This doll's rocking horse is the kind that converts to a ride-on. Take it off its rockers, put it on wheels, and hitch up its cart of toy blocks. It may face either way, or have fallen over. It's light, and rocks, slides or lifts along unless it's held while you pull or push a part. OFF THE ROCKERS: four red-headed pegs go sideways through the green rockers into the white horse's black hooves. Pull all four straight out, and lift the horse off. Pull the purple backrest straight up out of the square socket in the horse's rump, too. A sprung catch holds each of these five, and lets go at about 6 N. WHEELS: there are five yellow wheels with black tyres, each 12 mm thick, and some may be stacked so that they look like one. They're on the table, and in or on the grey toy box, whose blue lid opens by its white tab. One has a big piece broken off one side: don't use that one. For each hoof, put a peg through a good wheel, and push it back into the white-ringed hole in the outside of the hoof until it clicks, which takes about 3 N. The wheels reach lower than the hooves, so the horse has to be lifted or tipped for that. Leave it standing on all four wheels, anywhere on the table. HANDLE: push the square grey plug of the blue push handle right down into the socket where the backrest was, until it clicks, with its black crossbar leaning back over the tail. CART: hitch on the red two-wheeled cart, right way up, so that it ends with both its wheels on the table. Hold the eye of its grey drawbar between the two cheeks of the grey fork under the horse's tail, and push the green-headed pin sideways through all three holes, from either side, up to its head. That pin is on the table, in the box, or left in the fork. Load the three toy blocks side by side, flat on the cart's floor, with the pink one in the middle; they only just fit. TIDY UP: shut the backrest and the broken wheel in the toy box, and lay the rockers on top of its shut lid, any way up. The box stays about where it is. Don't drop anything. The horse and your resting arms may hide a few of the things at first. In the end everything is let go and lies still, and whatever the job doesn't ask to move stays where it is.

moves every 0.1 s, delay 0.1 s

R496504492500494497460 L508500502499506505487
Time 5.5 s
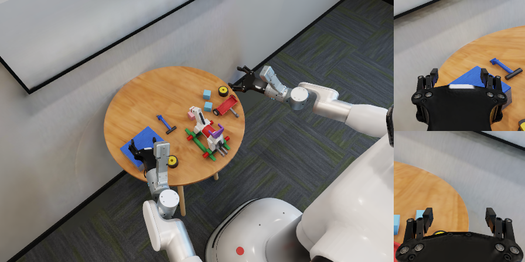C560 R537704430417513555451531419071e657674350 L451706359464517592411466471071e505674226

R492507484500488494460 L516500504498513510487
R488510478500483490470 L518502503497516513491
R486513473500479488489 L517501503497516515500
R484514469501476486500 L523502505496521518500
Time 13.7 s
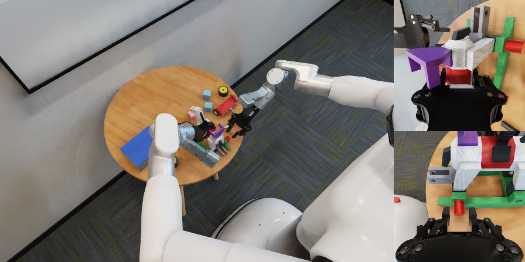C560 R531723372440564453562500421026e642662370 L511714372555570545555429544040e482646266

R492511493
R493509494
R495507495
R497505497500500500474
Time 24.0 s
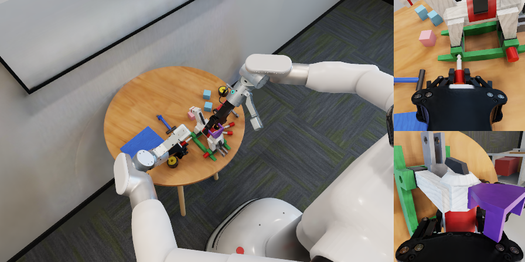C560 R510714370445571456555571544040e621651378 L488724364549562562435479573016e481649254

L505502446490485491490
L505513452491487492490
Re500493504 L504520468494491494490
Re500492504 L502523480497495496490
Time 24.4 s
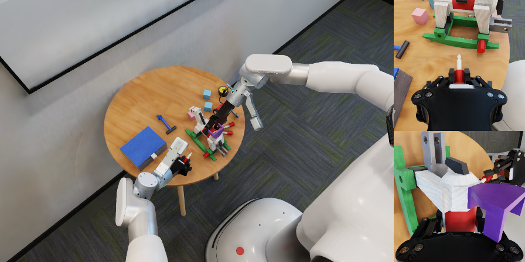C560 R510714370444571456555571544040e621651378 L489725346544564563419497559016e478646235

L501519491499498498490
L499517496
L499509500
L499504500
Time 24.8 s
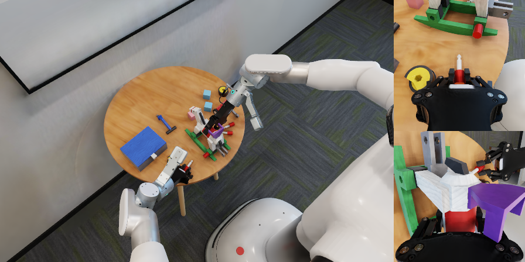C560 R510714370445571456555571544040e621649379 L490732342544564563418500557016e480647234

hold
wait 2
L499500500500499500514
L499500500500499500511
L500500499500500500509
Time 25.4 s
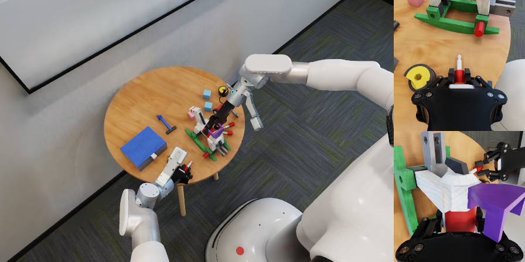C560 R510714370445571456555571544040e621649379 L490732342543564564417500556021e480648234

hold
hold
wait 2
L495492492
L491484486
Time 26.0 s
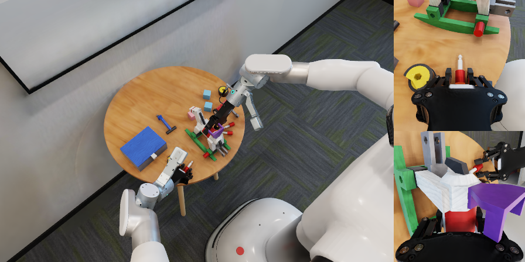C560 R510714370445571456555571544040e621649379 L489732342543564563418500557026e480648234

L506480500500508500500
L526478518500516500500
L534480531501517500500
L531486531501514500500
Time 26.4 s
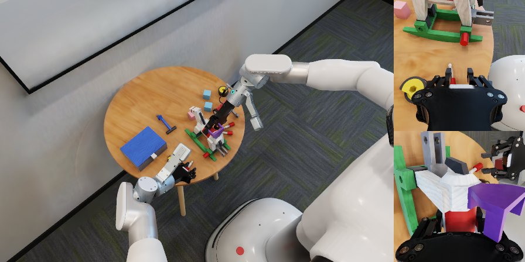C560 R510714370445571456555571544040e621649379 L495726342552564556427501568026e479646236

L522491523500510500500
L515493516500507500500
L506496509500503500500
L502498504
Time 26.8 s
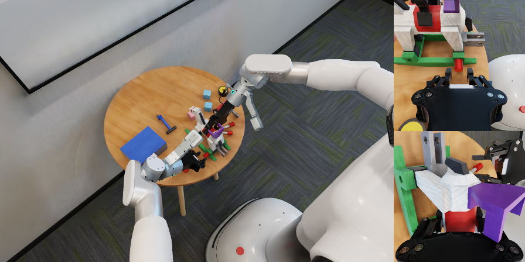C560 R510714370445571456555571544040e621649379 L504723350560564548436501577026e479647245

hold
hold
L499499502
hold
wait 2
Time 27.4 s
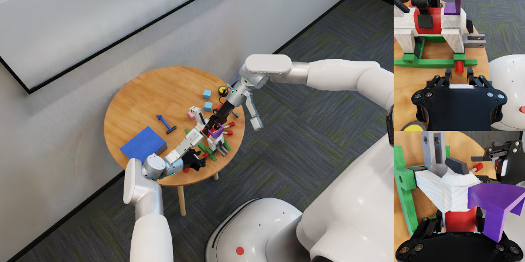C560 R510714370445571456555571544040e621649379 L504722350560564548436501577026e479647246

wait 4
L504503503
L507507506
L509509507
L510511506
L509510504
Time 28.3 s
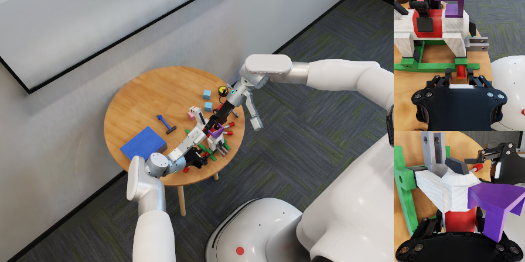C560 R510714370445571456555571544040e621649379 L506724353560564548436501577026e480648248

L507508503
L504505501500500499473
L502503500500500499473
L501502499500500500484
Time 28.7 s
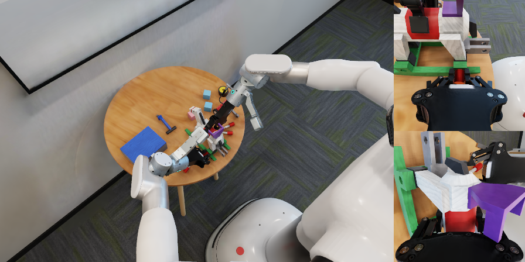C560 R510714370445571456555571544040e621649379 L508726354560564548437501577016e481650250

L501502499500500500485
L501502499500500500485
L496502495
L491502491
L485502487
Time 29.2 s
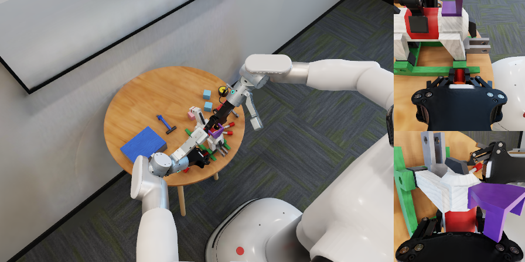C560 R510714370444570456555571544040e621649379 L508726354561563548437501578016e480650250

R501502502 L481503484
L484502487
L490501491
L495501495
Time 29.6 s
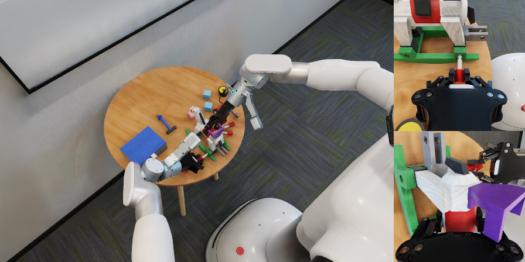C560 R510714370445571456555571544040e621649379 L502727349560564548437501578015e480649247

L498501497
L494494502500494500490
L489488506500489500490
L480486512500480501490
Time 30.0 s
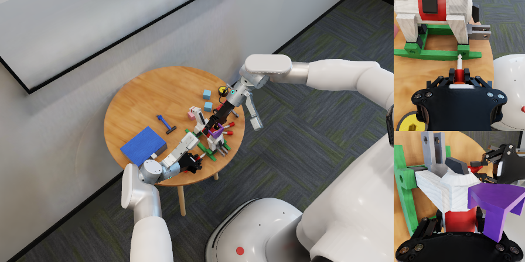C560 R510714370445571456555571544040e621649379 L500725350557564551432501574015e479648245

L473488517500473501490
L471494517501470500490
L471500517501469500490
L475510514500473500490
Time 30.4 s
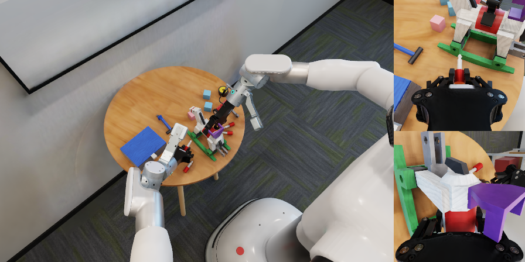C560 R510714370445571456555571544040e621649379 L488721358531564570409500540015e479648239

L479515513500476500490
L487520510499483499490
L493524506500489499490
L496521503500494500490e510515505
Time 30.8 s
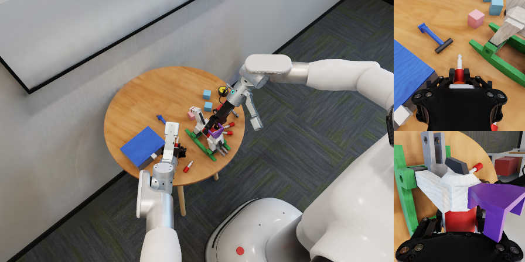C560 R510714370445571456555571544040e621649379 L479726364508564577401499511015e482653239

L501519500
L502510499
L501504498
hold
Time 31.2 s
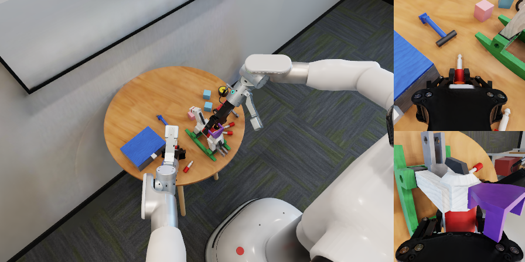C560 R510714370445571456555571544040e621649379 L478732364505564577400500507015e485657240

hold
R500493500 L500501499500500500514
R500486500 L500501499500500500512
R499478500 L499494493500500500509
R497474500 L499488486
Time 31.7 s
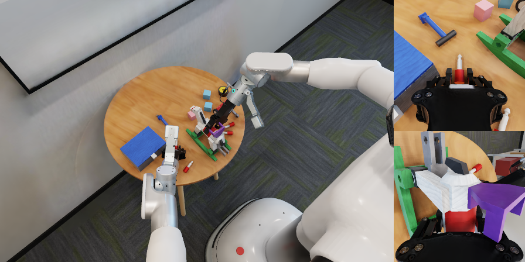C560 R511712370445571456556570544040e622648379 L479732364506564577400500508026e484656239

R501473502500503502490 L503475482500496500500
R505473504500506501490 L509464481500493500500
R519481510500515501490 L526459487502486500500
R529486515500523501490 L537460492503480501500
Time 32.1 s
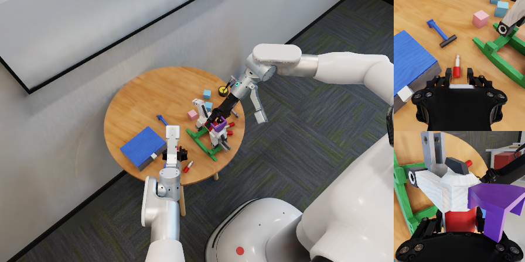C560 R512703372441571461559571539040e628645381 L480720358497564577400499497026e484654232

R535494512500522500490 L556477494503477500500
R531495509500519500490 L560491495503473499500
R521495504499513500490 L564509494503474497500
R514496502499508500490 L562517496503476497500e560554524
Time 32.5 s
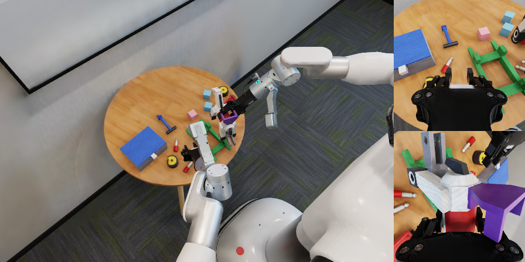C560 R524700378432571481568570520040e647643380 L495712355466560573408497460026e493664231

R506497500499504501490 L549527496502483497500e554541518
R502497499 L537531498501488497500
R499497498 L519526496499492499500
R498497499 L514517498500495499500
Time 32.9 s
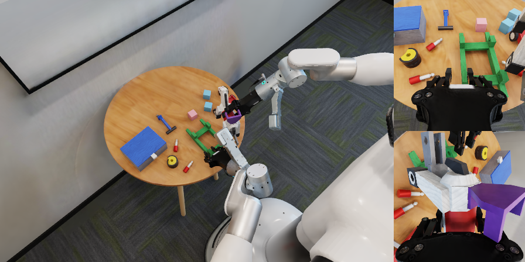C560 R527700378431571484569570516040e651643379 L511720353450558565420500439026e511679238

R498497499 L505508499e515506499
R498497499 L504505499e510504498
R498497498 L501503498
R498497498
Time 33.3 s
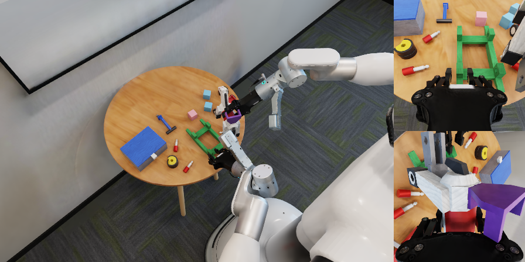C560 R527700378431571484569570516040e651643379 L514723353448558563423500437026e516681238

R499498499
R499498499
R499498499
R499498499
R499498499
R499498499
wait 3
L496504506
L491509511501500499500
L489508513
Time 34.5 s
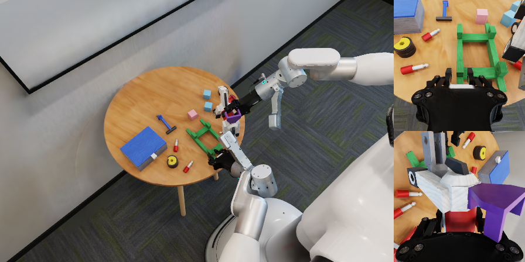C560 R526699378431571484569571516040e651643379 L513725354449558563423501437026e516681239

L490506511
L495502507500500500473e506503503
L498499504500500500473e506503501
L501500501500499500485
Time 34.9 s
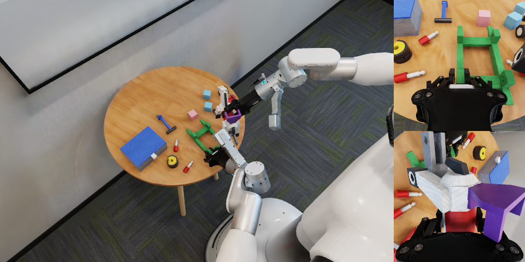C560 R526699378431570484569571516040e651643379 L510727358449558563423501437013e516681241

L502500500500500500488
L502500500500500500488
L501500500500500500488
L500491501
L499481502
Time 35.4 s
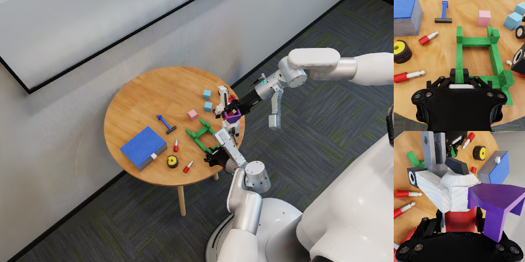C560 R526699378431570484569571516040e651643379 L510727358449558563423501436012e517682241

L485474519501502500490
L470473535501504500490
L457477546501504501490
L455483551502504502490e486490536
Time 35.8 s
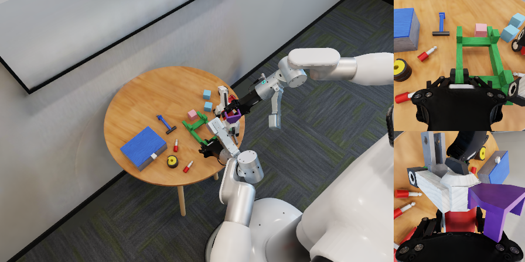C560 R526699378431570484569571516040e651643379 L504720366452560565420501440012e513680246

L453489553501504502490e488488539
L454493552501504501490
L453495552501504502490
L453496552501504502490
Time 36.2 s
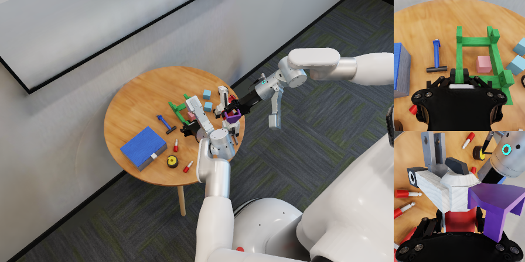C560 R526699378431570484569571516040e651643379 L487719386457559569416501446012e508674262

L458501547501504502490
L461506543501503502490
L472512531
L480512522500501501490
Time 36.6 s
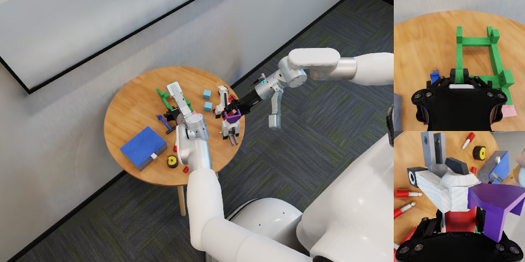C560 R526699378431570484569571516040e651643379 L472722404460557572413501451012e506665278

L492512512
L496511505
L500506503
hold
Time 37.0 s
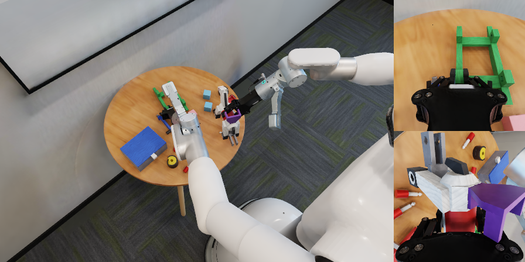C560 R526699378431570484569571516040e651643379 L468727408461557572413501452012e509661286

hold
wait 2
L501500500499500500514
L501500500499500500511
L501499500500500500509
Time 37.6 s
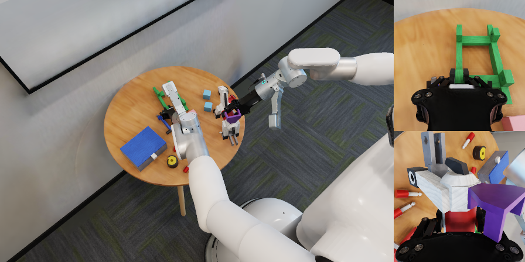C560 R526699378431570484569571516040e651643379 L468728408461557572412500452017e510661287

hold
hold
hold
hold
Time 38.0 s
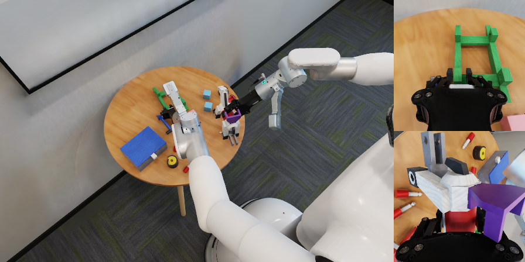C560 R526699378431570484569571516040e651643379 L469727408461557572412501452022e509661286

L503494493
L507488485
R494506495500495500490 L508488484
R489511491500491500490 L506490487
R478521485500485500490 L504494493
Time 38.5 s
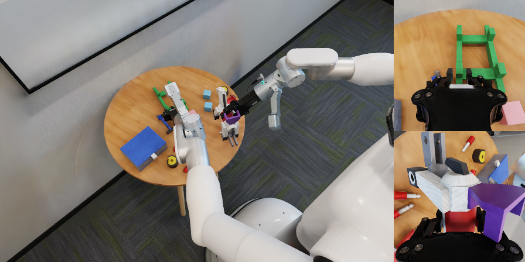C560 R525700377432570480568571519040e648644380 L471723403461558572412500452022e506665279

R471529480501480500490 L501498498
R469530479500480500490
R471528481500481500490
R477523486500485500490
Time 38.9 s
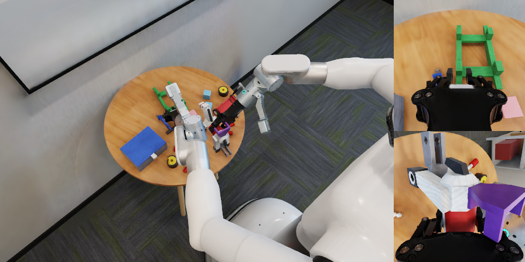C560 R514711369439570463559571538040e632648380 L472723402461557572412500452022e505666277

R482520490500489500490
R491516495500495499490
R497514499
R501509500
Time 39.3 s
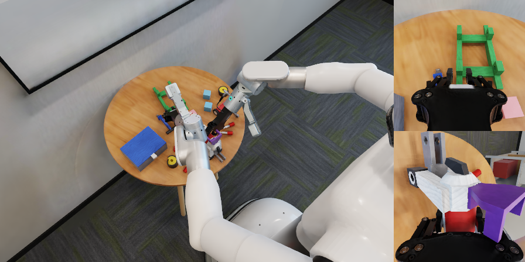C560 R508717365444570455554571545040e619650378 L471723402461557572412500452022e505666277

R502506499
R502503499
R501503499
R501503499
R502503499
R502503500
R502503500
R502503500
R502503500
R502503500
R502502499
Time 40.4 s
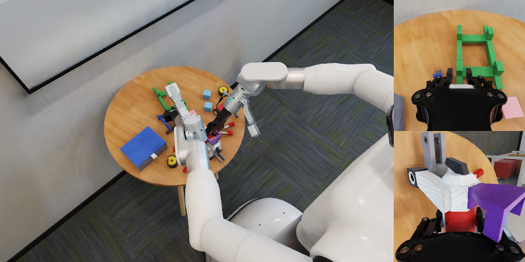C560 R508719365445570455554571545040e619651377 L471723402461557572412501452022e505666277

hold
hold
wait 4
R500500500500500500514 L503493492500500500519
R500500500500500500512 L506487485500500501519
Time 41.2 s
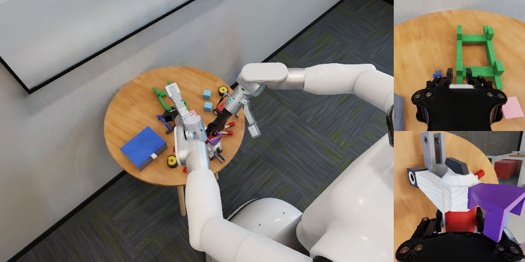C560 R508719365445570455554571545040e619651377 L472722402461557572412500452025e505666276

R503496503500500500510 L494477471497502505512
R506492506 L482471461494504509500
R509488510 L472463456493504513500
R510485511 L472463454493504514500
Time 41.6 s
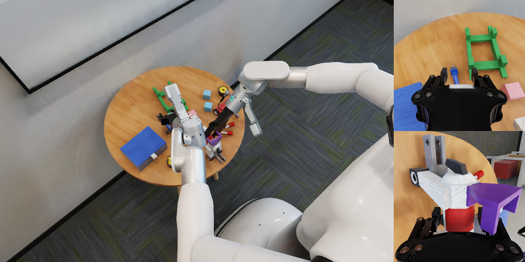C560 R510717366445570455554571545051e621650378 L468712390458558570411490455041e497666264

R508487510 L475467450490506519500
R505491507 L478474445487508524500
R502495504e502491505 L485483442484510529500
R501498502e500492504 L489489440482510533500
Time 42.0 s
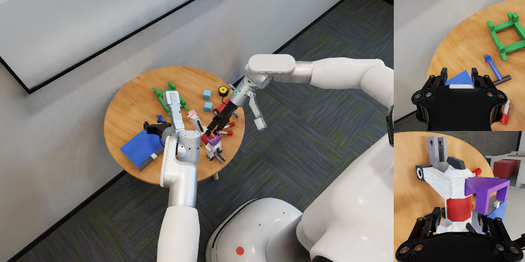C560 R512713368445570455554571544051e624648380 L458700370448554566416457468041e487659247

R501500502 L496498444482511534500
L500505448483511533500
L509519455485511533500
L515529462486511532500
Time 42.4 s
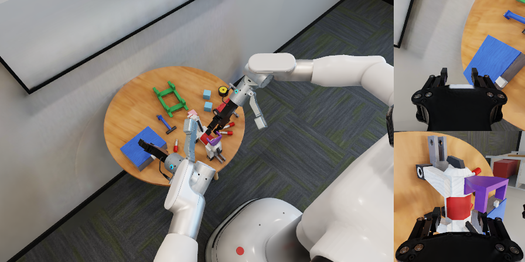C560 R513713369445570455554571545051e624646381 L456698349433537564446416493041e482652234

L526547476487509524500
L529555490491506519500
L526549502494505513500
L519542505495504509500
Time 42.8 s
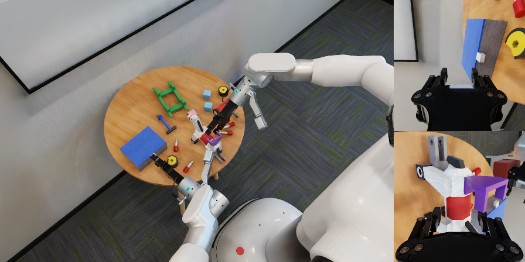C560 R513712369445570455554571545051e624646381 L464714342430522568479403509041e485656234

Re499494503 L504522508498502506500
Re499493503 L496512508
L495502506
L498499503
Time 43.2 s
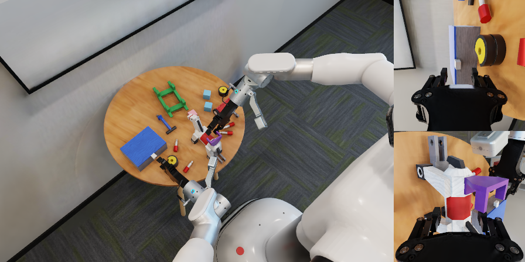C560 R513713369445570455554571545051e624644381 L465722344430519569486402513041e489662240

hold
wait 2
L494501506
L487502512
L483500515499500500500
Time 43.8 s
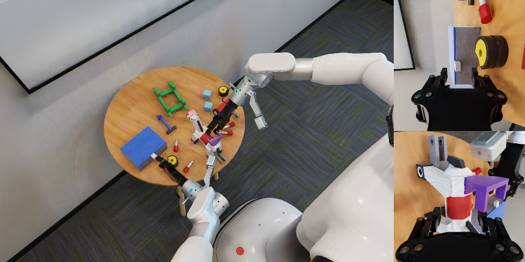C560 R513713369445570455554571545051e624644381 L464723346430519569486402513041e488661241

L483499516
L487481513494501494500
L490465510489500488500
L483450516488500487500
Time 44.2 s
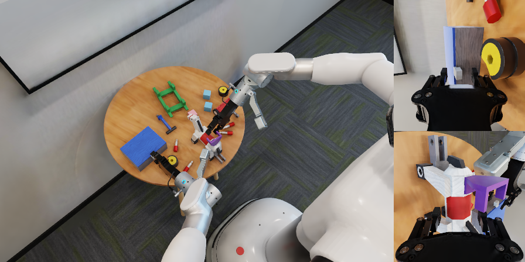C560 R513713369445570455554571545051e624644381 L459722350432531567478405522041e485656245

L479451521488501487500
L473452525488501488500
L470455527488500487500
L466461530488499487500
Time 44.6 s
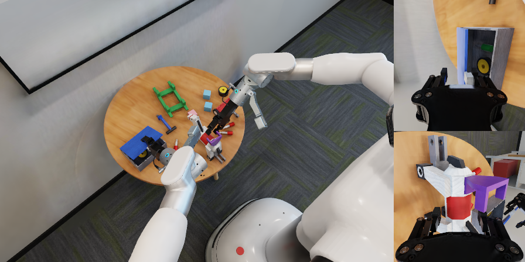C560 R513713369445570455554571545051e624644381 L453708357444559558458419542041e475637249

L464466534487500487500
L466476531488500489500
L468482528490499491500
L476493521492499493500
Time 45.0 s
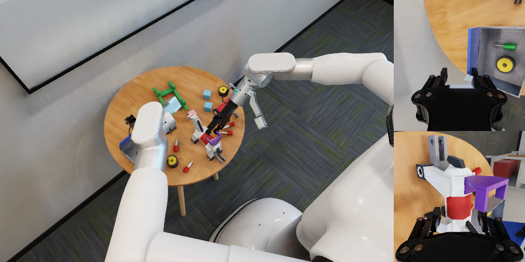C560 R513713369445570455554571545051e624644381 L441699368458579544444439556041e474623263

L481496517494499494500
L487500513495499495500
L488500511496499496500
L494501506497500498500
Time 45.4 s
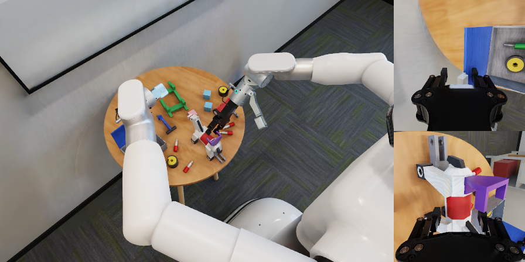C560 R513713369445570455554571545051e624644381 L434699375465587536439450561041e479620276

L497500502
hold
hold
hold
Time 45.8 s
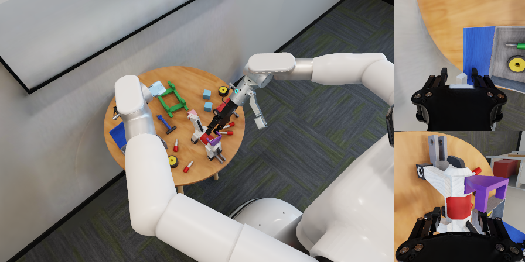C560 R513713369445570455554571545051e624644382 L433699376466588534438452562041e480620279

R502497510504503498506 L504490496
R505494520508506496506 L508479492
R509490537515511493500 L516467486503498497487
R513490549521515490500 L523462481506497494487
R514494554523517490500 L536482479513492484491
